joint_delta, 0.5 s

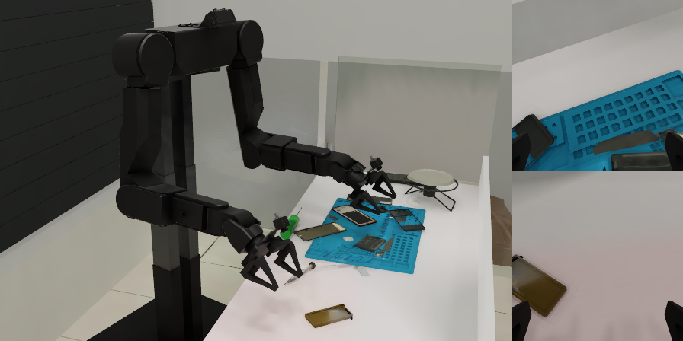R joints -6 10 0 -86 -1 1 34, 607 -275 123, 84 -8 -53, 0 -99 15, 99. L joints 6 -8 -1 87 -1 -1 -33, 609 254 124, 85 6 -52, -2 -99 -15, 99. Torso joints 20. Base. Camera 1219 -1237 797, -55 76 -34, 81 59 0

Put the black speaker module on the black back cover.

B518498493
